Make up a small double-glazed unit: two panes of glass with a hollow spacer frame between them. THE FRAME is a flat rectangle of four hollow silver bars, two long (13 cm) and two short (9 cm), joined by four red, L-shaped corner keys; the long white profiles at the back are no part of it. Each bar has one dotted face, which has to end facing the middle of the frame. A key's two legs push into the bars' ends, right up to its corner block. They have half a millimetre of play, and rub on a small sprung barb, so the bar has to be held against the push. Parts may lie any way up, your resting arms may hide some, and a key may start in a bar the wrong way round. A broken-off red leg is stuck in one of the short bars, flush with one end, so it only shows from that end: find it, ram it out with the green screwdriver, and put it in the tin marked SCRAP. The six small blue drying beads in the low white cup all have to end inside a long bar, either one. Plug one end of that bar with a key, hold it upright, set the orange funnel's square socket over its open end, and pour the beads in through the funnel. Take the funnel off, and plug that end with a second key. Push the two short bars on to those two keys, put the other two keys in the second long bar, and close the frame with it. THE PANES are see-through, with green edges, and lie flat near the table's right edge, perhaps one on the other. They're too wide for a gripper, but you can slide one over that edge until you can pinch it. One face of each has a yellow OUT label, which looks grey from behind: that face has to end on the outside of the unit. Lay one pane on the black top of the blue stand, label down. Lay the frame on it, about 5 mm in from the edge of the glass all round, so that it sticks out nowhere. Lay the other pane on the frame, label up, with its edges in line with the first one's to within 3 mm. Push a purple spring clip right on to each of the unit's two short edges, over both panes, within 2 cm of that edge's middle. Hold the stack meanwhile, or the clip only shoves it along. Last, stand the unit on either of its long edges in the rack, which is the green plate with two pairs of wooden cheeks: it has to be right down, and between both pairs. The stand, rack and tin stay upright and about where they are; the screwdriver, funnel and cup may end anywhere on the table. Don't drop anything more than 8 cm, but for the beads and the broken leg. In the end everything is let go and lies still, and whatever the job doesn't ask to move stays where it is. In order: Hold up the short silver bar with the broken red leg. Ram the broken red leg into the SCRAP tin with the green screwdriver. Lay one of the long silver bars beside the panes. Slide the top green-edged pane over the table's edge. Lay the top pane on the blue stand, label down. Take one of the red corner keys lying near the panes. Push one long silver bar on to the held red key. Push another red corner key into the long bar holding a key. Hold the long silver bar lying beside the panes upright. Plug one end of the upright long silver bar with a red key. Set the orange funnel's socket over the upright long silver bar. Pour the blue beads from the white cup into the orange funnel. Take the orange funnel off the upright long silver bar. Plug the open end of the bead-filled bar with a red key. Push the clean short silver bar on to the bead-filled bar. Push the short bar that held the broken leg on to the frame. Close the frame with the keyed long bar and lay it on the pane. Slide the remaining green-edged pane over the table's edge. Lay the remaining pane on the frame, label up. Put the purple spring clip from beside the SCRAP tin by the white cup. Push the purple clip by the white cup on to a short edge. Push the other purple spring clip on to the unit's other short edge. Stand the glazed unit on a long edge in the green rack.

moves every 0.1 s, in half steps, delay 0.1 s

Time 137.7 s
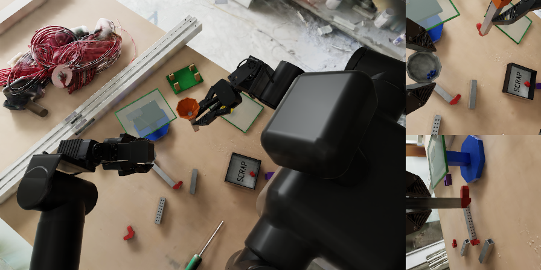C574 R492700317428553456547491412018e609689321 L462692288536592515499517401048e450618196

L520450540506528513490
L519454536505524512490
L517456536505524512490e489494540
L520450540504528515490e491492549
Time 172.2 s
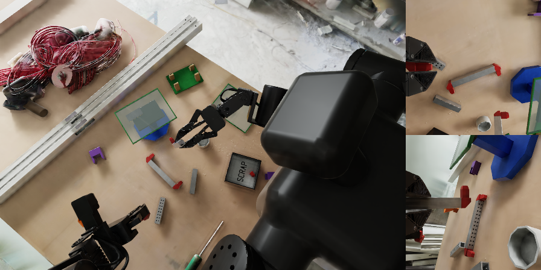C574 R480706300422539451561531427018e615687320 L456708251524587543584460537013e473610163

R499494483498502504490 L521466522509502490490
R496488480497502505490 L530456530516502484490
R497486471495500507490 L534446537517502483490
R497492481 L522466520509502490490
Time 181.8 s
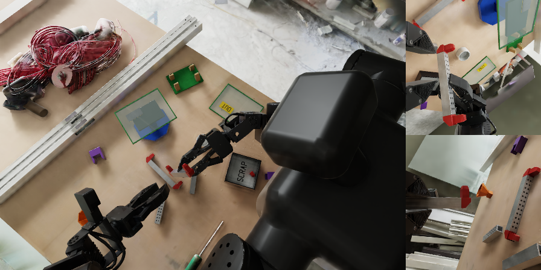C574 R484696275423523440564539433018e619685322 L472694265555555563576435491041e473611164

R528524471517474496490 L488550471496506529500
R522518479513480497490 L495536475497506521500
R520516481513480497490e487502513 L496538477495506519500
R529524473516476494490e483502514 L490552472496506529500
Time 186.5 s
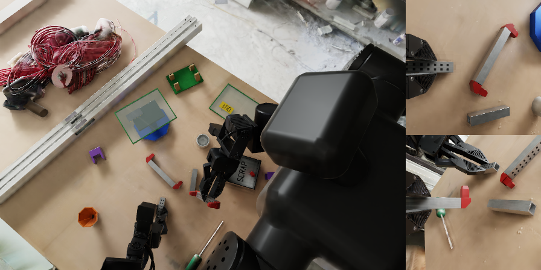C574 R503710257468560427590543496018e603687333 L464740249509586550598500481018e472618163

L500502497500500500482
L499484496
L499468496
L497456497
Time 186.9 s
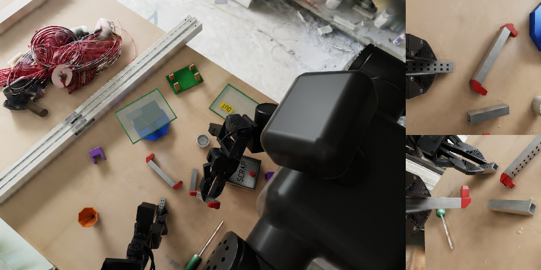C574 R503710257468560427590543496018e603687333 L464738249510586550598499481018e473617163

L496454498
L496472498
L494490499
hold
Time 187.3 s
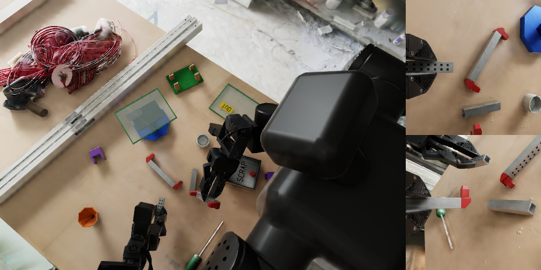C574 R503710257468560427590543496018e603687333 L464732249510586550598500481018e474611162

hold
R502500499504498499490 L500496500500506503490
R502500499507496499490 L501494502499510506490
R499496496508494501490 L502490506499520511490
R499496496511494501490 L506486508499530514490
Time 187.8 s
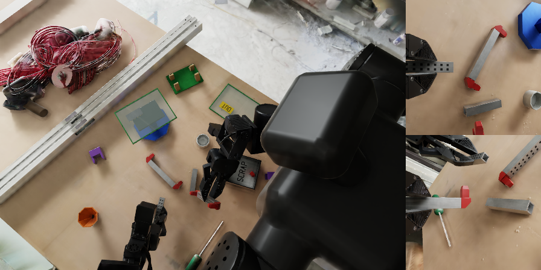C574 R503711257470563428591542498018e602687333 L464731249510586549598502478018e474611162

R499496496510496502490 L507484512500534516490
R501494494507496502490e477498516 L507484512500534516490
R500496497e481494521 L509484511500534516490
L509482511500534516490
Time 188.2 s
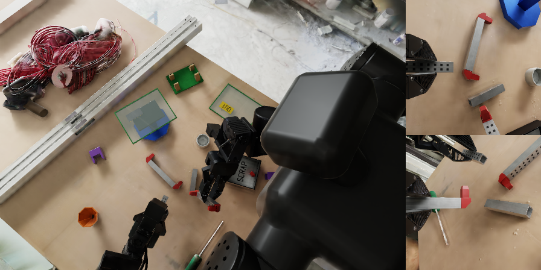C574 R503711257472567432591542504018e598688334 L466728251512588546587513453018e474610163

L510484509499534514490
L512484511500536516490
L510484512500536516490
Re491494518 L512484511500534516490
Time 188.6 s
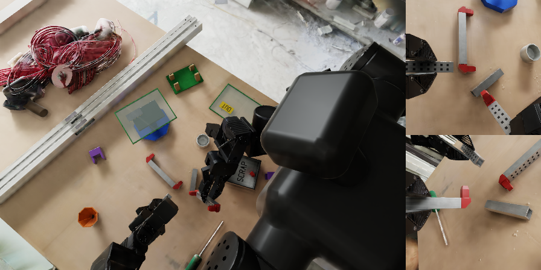C574 R503711257472568432591542504018e597687336 L467725253513590542571522433018e473609163

Re490494519 L510482512500534516490
L513482513500536516490
L510484512500536516490
L512484514500536516490
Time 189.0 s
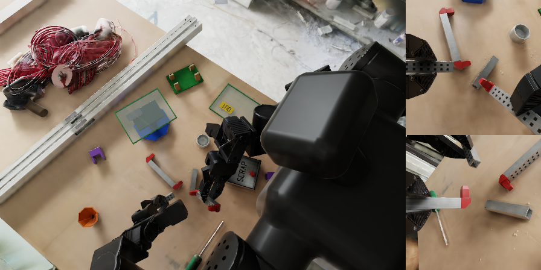C574 R503711257472568432591542504018e596686338 L469722255512591539552528419018e473609163

L512484514500534516490
L512484514500534516490
Re492496512 L512484511499536514490
Re492494515 L510484512502536514490
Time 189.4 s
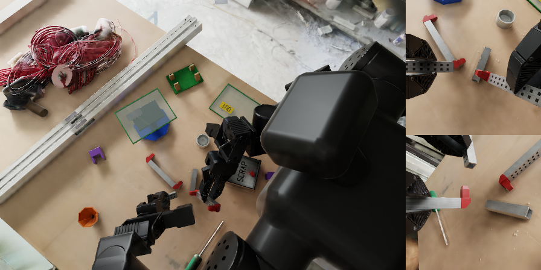C574 R503711257472568432591542504018e596686338 L471718258511593534523531408018e472610164

L510484515502534514490
L513486513500534516490
L519492513501524510490
L520500509501512504490
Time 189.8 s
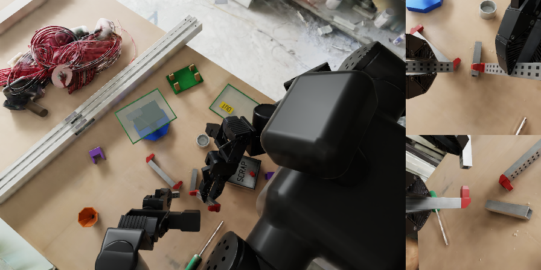C574 R503711257472568432590542504018e595686340 L473715260509594532497532405018e471612164

L519504505500508503490
L517504502500506503490
L513504500
Re492496509 L512504498
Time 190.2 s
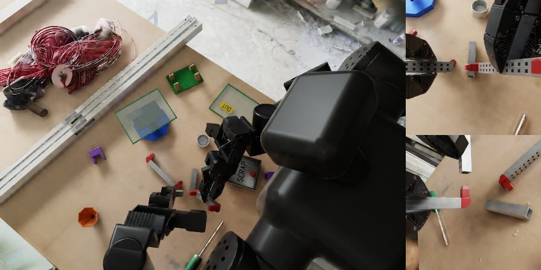C574 R503711257472568432590542504018e595686340 L476715261508594532491532406018e471614165

Re493496511 L512506498
L514508498
L514508498
L510506499
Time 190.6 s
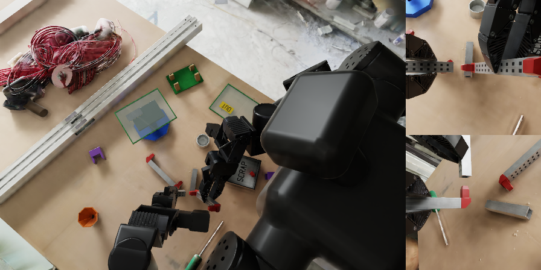C574 R503711257472568432590542504018e594685341 L478716261508594532491533406018e471615165

L504504499
hold
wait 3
L507504499500502497490
L511504501499504496490
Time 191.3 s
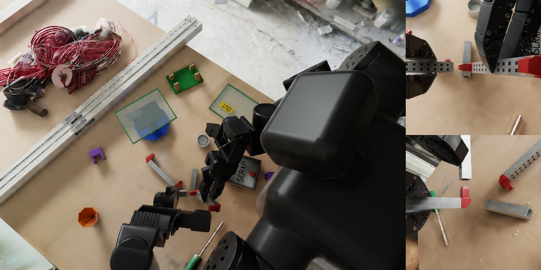C574 R503711257472568432590542504018e594685341 L479717261508594532491533406018e471615165

L518508503
L522510505499502496490
L518506500
L516506500
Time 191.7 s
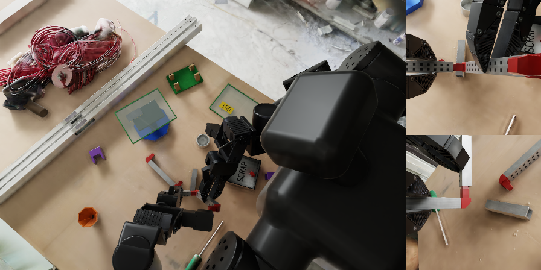C574 R503711257472568432590542504018e594685341 L482718261511594531490532406018e470618165

L516506500
L518506500
L514504501
L513504500
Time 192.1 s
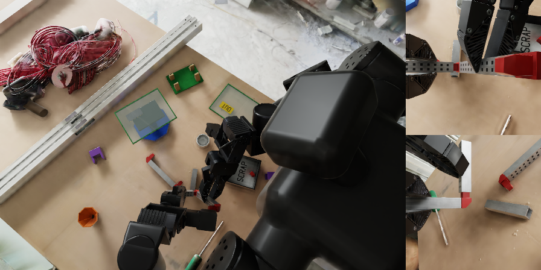C574 R503711257472568432591542504018e594685341 L484719261512594531490532406018e470619165

L516504500
L518504500
L516502500
L512500498
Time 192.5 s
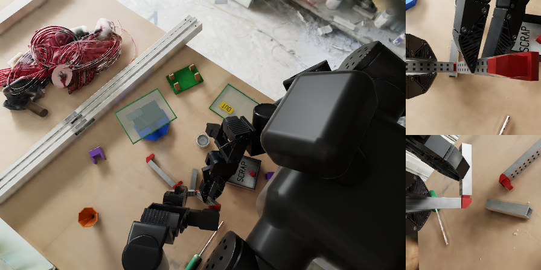C574 R503711257472568432591542505018e594685341 L485720262511595531490532406018e470620165

L506496498
L506496498
L504498499
L506498501
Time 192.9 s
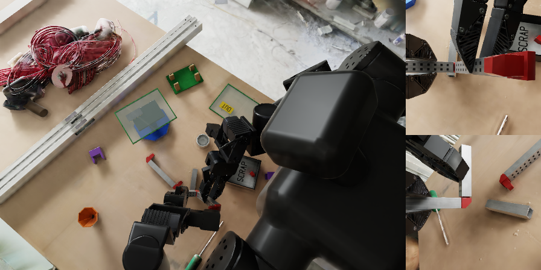C574 R503711257472568432591542505018e594685341 L486720261511594531490532406018e470620165

L506498501
L506498501
L506498501
L506498501
L506498501
L504500499
L503500500
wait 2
L506500501
L507502499
L508502501
L511504501
L508502501
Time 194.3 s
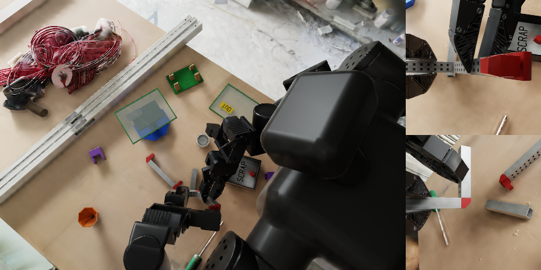C574 R503711257472568432591542505018e594685341 L486720261511595531490532406018e470620165

L507502499
L507502499
L507502499
L507502499
L507502499
L507502499
L507500499
L507500499
L507500499
L507500499
L507500499
L507500499
L503500500
L500500500
L500500500500500500514
L500500500500500500514
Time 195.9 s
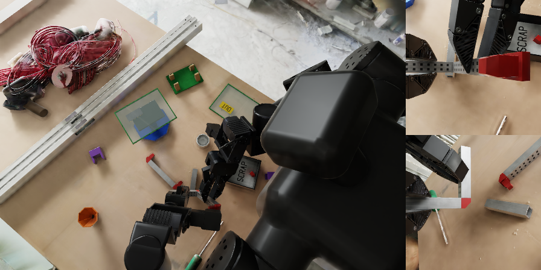C574 R503711257472568432591542505018e594685341 L487720261511594531490532406018e470620165

L500500500500500500513
R506500495 L490502501500498503506
R506500495 L489502499
R505500496 L489500499
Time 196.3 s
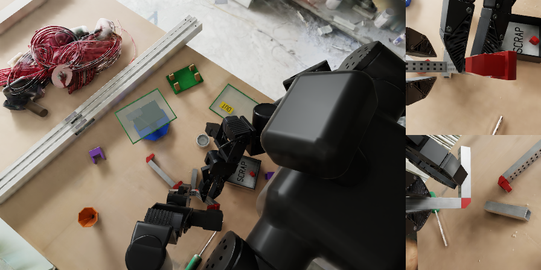C574 R503710257471568432590543504018e594685341 L489720262513594531490532406030e470621165

R504502499 L489500499
R504502499 L486502499
R503502497 L485488494
R503502497 L481474490
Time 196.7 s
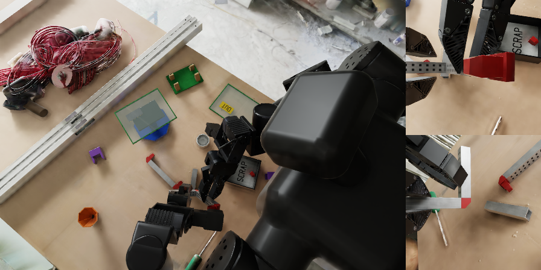C574 R503710257471568432590543504018e594685341 L489720261513594531490532406030e470619165

R504500499 L478458487501504502500
L476450486503508503500
R505502503499500496490 L475472498504518502511
R509504508499500493490 L481498508507528499511
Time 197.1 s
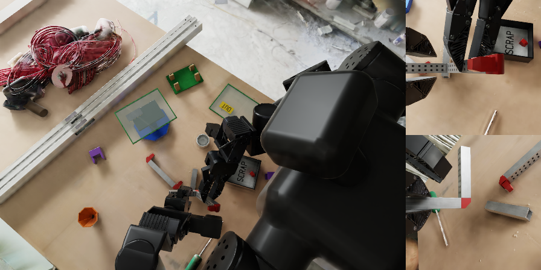C574 R503710257472568432591542504018e594685342 L490713259518593531485534407031e471613165

R520506527499504483490 L484516518509532498509
R533508546497506474490 L487522522507534499500
R540508558498508473490 L490522522507532502500
R546506561499508474490e520476543 L489518525505528503500
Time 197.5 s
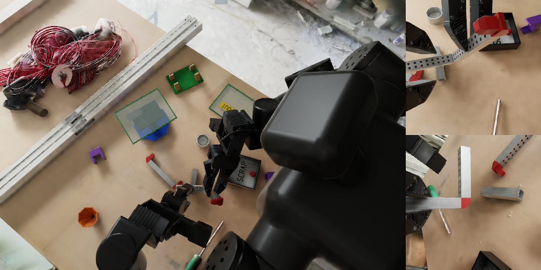C574 R507711261478569431595532502018e595684343 L490715260527592530467538414040e469621166

R541502552501504479490e514472545 L488512520504522505500
R539500556504502489490 L487510522505520506500
R545496557502502493490 L487512516504522507500
R551498559502500493490 L488512517504524505500
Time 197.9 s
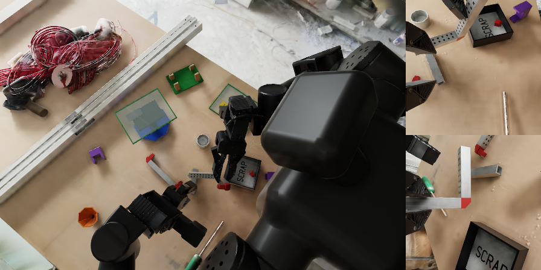C574 R516711273486572432598518499018e601679351 L491718263532591525448540424041e467634171

R532500538e535468533 L487508516503514503500
R532494538501498507490e552456535 L486510517502514506500
R541484549501496517490 L489512512501524510500
R542490551504498515490 L492512515502522509500
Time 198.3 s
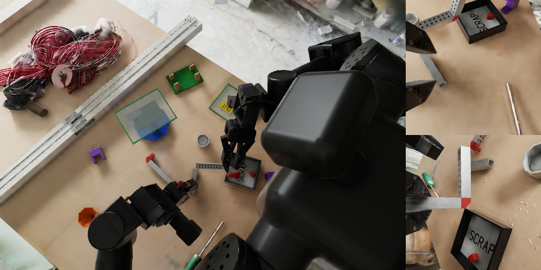C574 R522710280486571431598520500018e609673357 L491720264534591522438540432041e466642176

R533484540504496520490 L491512520503526510500
R527472532502494527490e575428515 L490516516502532514500
R520486525503496516490e552460501 L491508518502518509500
R513494513501498507490 L491508518502520512500
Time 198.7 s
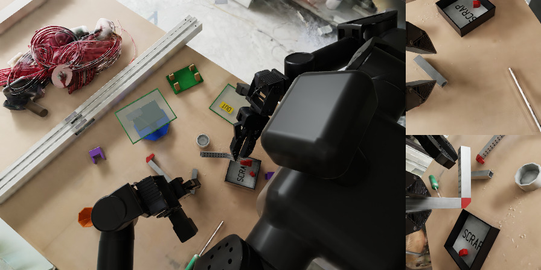C574 R528704289475569432593537504018e625658363 L492723266533593515422536448041e464650185

R505490506501498510490 L490514513500530516500
R505494506501500507490 L494516521501534517500
R507500502 L491514520500534518500
R506502501e509514482 L493514519501534520500
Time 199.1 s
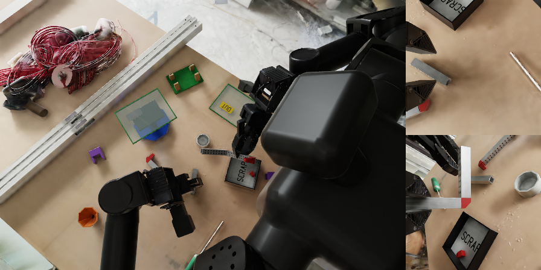C574 R529703290471568432590543504018e629654363 L493726268526596508410527467041e462655194

Re509520480 L494512521501534520500
L494512518499532521500
L494510518500526518500
L493508514499518514500
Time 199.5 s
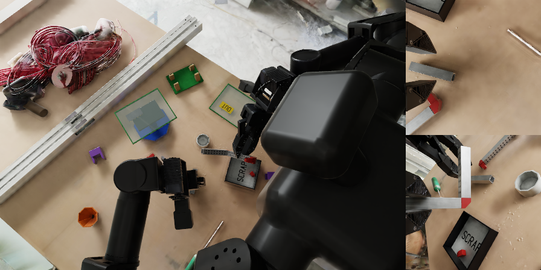C574 R529703290471568432590543504018e630656361 L493729270515599503402515491041e460658204

Re504516483 L492508512499518514500
Re505518481 L492508512500520516500e483484535
L492508512500518516500e480478535
L486502512500514516500
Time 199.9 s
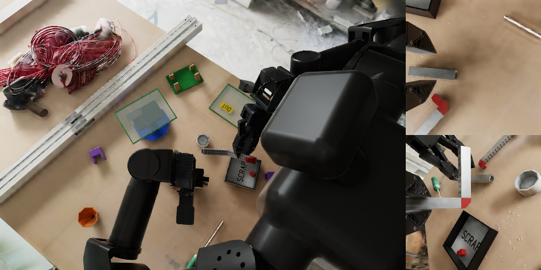C574 R529703290472568432590543505018e631658359 L494731271507600500400507505041e459658211

L488502510500512513500
Re501512489 L491502508501506507500
Re501512489 L492500506e491488505
L490500506e493486501
